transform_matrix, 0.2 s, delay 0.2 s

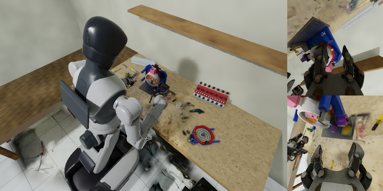R 446 -129 174, 66 53 -53, 28 -83 -48, 89. L 438 191 142, 86 9 -51, 18 88 45, 42. Camera -269 -590 1164, 47 43 -77, 67 -74 0
right matrix: 0.699 0.281 0.657 0.446 -0.169 -0.828 0.534 -0.129 0.695 -0.485 -0.532 0.174; gripper: 0.089
left matrix: -0.481 0.177 0.859 0.438 0.475 0.876 0.085 0.191 -0.737 0.449 -0.505 0.142; gripper: 0.042

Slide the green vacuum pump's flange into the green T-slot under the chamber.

right matrix: 0.568 0.494 0.658 0.421 0.086 -0.831 0.549 -0.122 0.819 -0.255 -0.515 0.167; gripper: 0.098
left matrix: -0.667 0.086 0.740 0.439 0.236 0.967 0.101 0.256 -0.707 0.242 -0.665 0.142; gripper: 0.048
